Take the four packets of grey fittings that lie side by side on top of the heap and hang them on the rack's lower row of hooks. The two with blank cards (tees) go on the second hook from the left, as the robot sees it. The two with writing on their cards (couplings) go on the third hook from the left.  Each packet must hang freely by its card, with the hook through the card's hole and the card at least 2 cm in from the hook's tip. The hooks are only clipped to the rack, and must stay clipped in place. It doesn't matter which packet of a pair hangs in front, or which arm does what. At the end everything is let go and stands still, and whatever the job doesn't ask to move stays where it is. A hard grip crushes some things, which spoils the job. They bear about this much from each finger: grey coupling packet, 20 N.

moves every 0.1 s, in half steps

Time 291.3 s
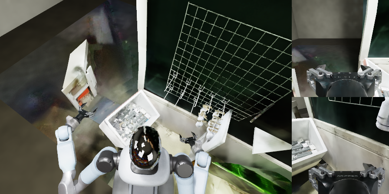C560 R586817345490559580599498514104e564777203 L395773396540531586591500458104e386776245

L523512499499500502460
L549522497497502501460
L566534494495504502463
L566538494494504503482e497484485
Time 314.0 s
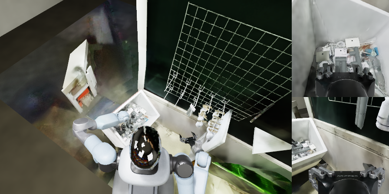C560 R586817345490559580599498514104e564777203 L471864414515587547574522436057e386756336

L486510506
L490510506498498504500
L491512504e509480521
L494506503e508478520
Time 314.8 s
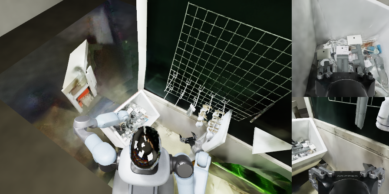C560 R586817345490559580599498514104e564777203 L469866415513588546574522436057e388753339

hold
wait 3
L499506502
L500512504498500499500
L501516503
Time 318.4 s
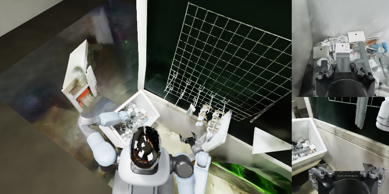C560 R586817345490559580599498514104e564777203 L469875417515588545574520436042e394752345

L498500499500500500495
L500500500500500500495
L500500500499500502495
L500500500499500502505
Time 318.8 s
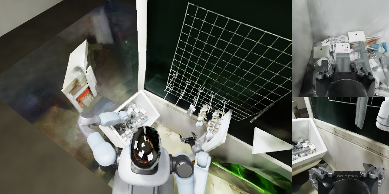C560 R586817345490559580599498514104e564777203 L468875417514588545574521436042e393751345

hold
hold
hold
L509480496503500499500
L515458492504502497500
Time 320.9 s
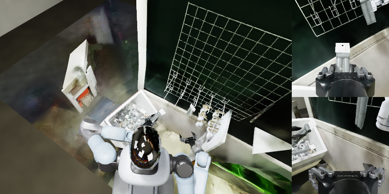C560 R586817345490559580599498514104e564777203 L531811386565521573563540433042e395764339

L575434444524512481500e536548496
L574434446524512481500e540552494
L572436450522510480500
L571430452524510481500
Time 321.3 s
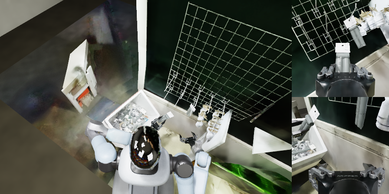C560 R586817345490559580599498514104e564777203 L546796375572498569563543435042e404773340

L572430450523510483500
L571432452520510483500e552540500
L572430454516508486500e555542495
L571430460515506488500
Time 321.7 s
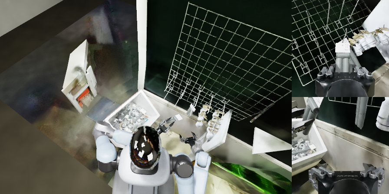C560 R586817345490559580599498514104e564777203 L561782365576481562563545437042e415780341

L561440471512504490500
L549458485506502494500
L525476495
L507490499e504508493
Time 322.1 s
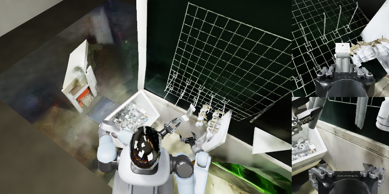C560 R586817345490559580599498514104e564777203 L569774361576475560564545438042e423782343

Le495506493
hold
hold
hold
L512482502
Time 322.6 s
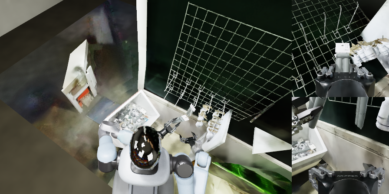C560 R586817345490559580599498514104e564777203 L569774362576476561564546438042e424783342

L528464499
L530460498
L526468502
L517488507
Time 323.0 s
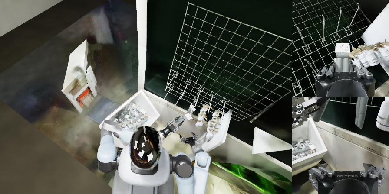C560 R586817345490559580599498514104e564777203 L574769362576476561564545438042e428783343

L510496507e504508493
L506504510e500510491
L506506510
L506508510
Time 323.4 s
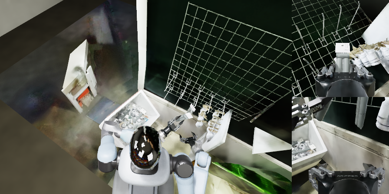C560 R586817345490559580599498514104e564777203 L575769364576476561564546438042e428784343

L507508508
L505506507
L503502504
hold
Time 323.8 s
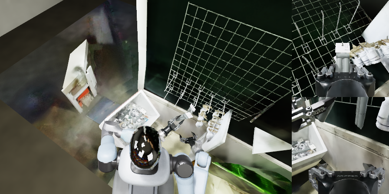C560 R586817345490559580599498514104e564777203 L576770365576475560564546438042e429785343

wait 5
L504504505501500498500
L509510509500498496500
L512514515501496494500
L512512520501496494500
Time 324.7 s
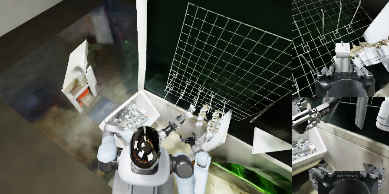C560 R586817345490559580599498514104e564777203 L578772367574472561566543439042e432786342

L512510524501496494500
L511508522501496494500e516518483
L510508519501498494500e514520482
L508508515498498495500
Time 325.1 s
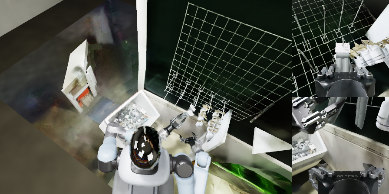C560 R586817345490559580599498514104e564777203 L581773371572469562569540440042e435789340

L508506515
L507504513500498496500
L506504514
L505506512502498496500
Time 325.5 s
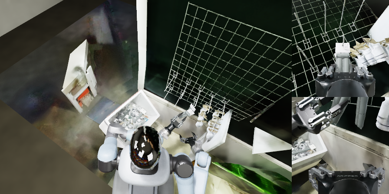C560 R586817345490559580599498514104e564777203 L582773373571467562571538440042e438790339

L502502505e506510489
L501504503e501510489
L499504502
hold
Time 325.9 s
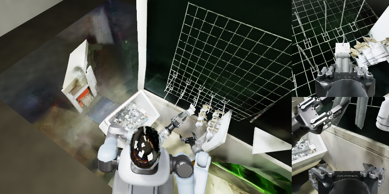C560 R586817345490559580599498514104e564777203 L582774374570466563571538441042e438791338

hold
hold
L500500500500500500515
L500500500500500500515
L500500500500500500512
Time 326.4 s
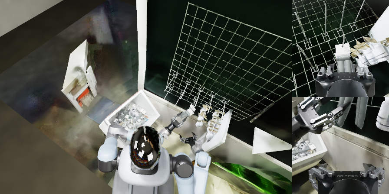C560 R586817345490559580599498514104e564777203 L582774374570466563571538441054e438791338

hold
hold
hold
hold
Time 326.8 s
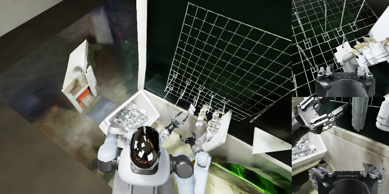C560 R586817345490559580599498514104e564777203 L582774374570466563571538441057e438791338

L485508490
L469514477
L454534480494498503500
L447544488489498508500
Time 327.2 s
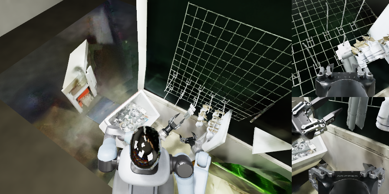C560 R586817345490559580599498514104e564777203 L576778371570468564571538441057e432792336

L451542494489498508500e445510471
L454542505486498509500e448508470
L452546518484496509500
L448546525485494512500
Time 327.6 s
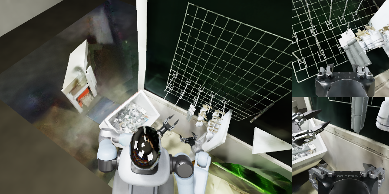C560 R586817345490559580599498514104e564777203 L566788373570480568570537439057e422792331

L470528514489496508500
L471526516487496507500
L461540522484496509500
L450548530482494513500
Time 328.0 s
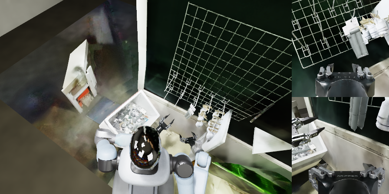C560 R586817345490559580599498514104e564777203 L558797378569493572569535437057e415790329

L470528518489496508500e471498482
L470522518489496508500e475500480
L460540524483494511500
L449544532482492513500
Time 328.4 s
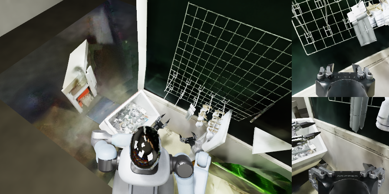C560 R586817345490559580599498514104e564777203 L551804383566506575569534436057e408789326

L470526518489496508500
L469524520487496507500
L459538526483494511500
L449542532482492513500
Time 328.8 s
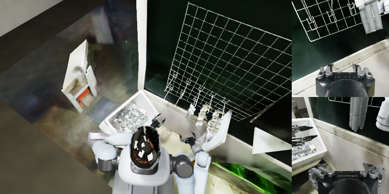C560 R586817345490559580599498514104e564777203 L543813387562520576569531435057e403787325

L472522519489496508500e482498486
L471520521489496508500e485500485
L458536523482492509500
L447542531480490512500
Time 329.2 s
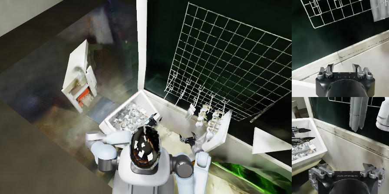C560 R586817345490559580599498514104e564777203 L535820392557532575570529435057e400785323

L451542528480492512500
L450540530482492513500
L449538532482492513500
L447538531480492512500
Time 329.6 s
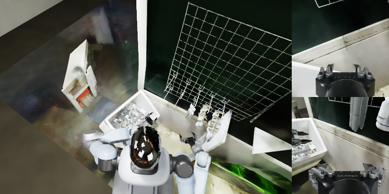C560 R586817345490559580599498514104e564777203 L525830397549549572571525434057e396783323

L445538532482492513500
L446538533482492513500
L447540531480490512500
L445540532480490512500
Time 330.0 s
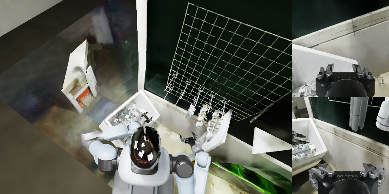C560 R586817345490559580599498514104e564777203 L514840402540564566573522435057e395780324

L446540530483490511500
L443540531483490511500
L445542527480492512500e494466533
L442542528480490512500e496458541
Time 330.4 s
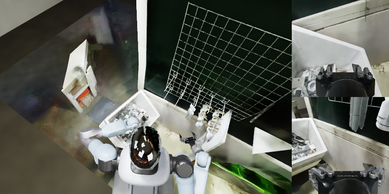C560 R586817345490559580599498514104e564777203 L503849406531576557575517437057e394777327

L441542530484490514500
L441548526482492513500
L450544521481492510500
L466526521490494506500e504470531
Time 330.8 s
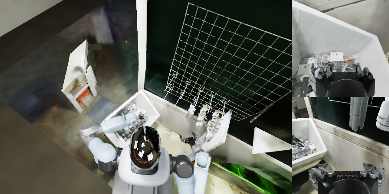C560 R586817345490559580599498514104e564777203 L493859410522585549578515439057e394773332

L478524516494496503500e503466533
L473530513494498506500
L477530510493496505500
L487524507494498503500e508478524
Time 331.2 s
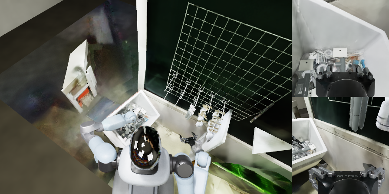C560 R586817345490559580599498514104e564777203 L489864412519587545579514440057e395769336

L492516507e507470529
L488512510498500504500
L488514505
L492512503496498503500
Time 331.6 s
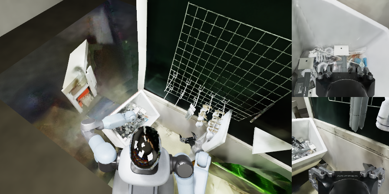C560 R586817345490559580599498514104e564777203 L487867413517589543579514440057e396766339

L491512504e508470527
L494510506497498501500e510462532
L491504509
L495500504
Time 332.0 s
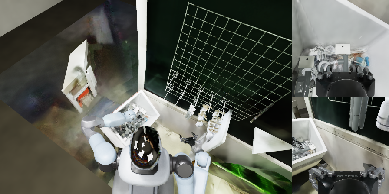C560 R586817345490559580599498514104e564777203 L486869413516589542580513441057e397762343

hold
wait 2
L502506501
L502512501502500501500
L502516501
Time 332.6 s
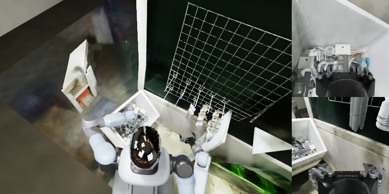C560 R586817345490559580599498514104e564777203 L486870414516589543580514441057e398762344

L499520497501500503500e517484520
L498516499e516478525
L497510505
L496512507
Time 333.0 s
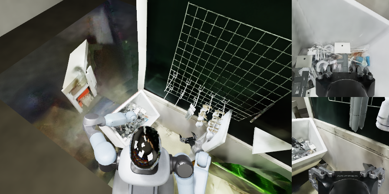C560 R586817345490559580599498514104e564777203 L486873414515589543580515441057e400760346

L498516504
L499518502e513492514
L498516499e514488516
L497512505
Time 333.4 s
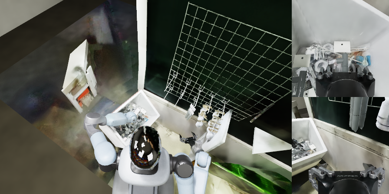C560 R586817345490559580599498514104e564777203 L486876414515589543580514441057e402759348

L497512505
L500514504
L499518502
L500516500
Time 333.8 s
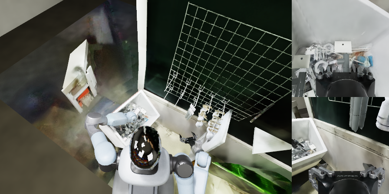C560 R586817345490559580599498514104e564777203 L486878415515589543580515441057e403759349

L499510497e509494509
L499504497e507492508
hold
hold
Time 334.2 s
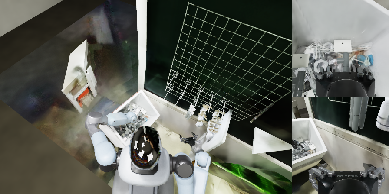C560 R586817345490559580599498514104e564777203 L486879415515589543580515441057e404759350

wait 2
L500500500500498500494
L500500500500498500494
L502500501500500500487
L502500501500500500487
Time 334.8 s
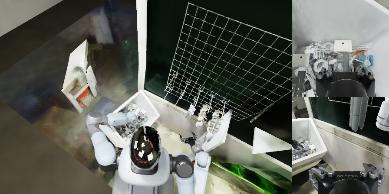C560 R586817345490559580599498514104e564777203 L486879415515589543580515441046e404759350

L502500501500500500487
L500500500500500500487
L500500500500500500487
L500500500500500500494
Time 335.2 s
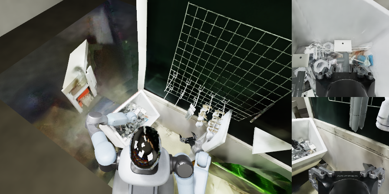C560 R586817345490559580599498514104e564777203 L486879415515589543580515441040e404759350

L500500500500500500494
L500500500500500500494
L500500500500500500504
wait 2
L505478496503500499500
L507456490504502497500
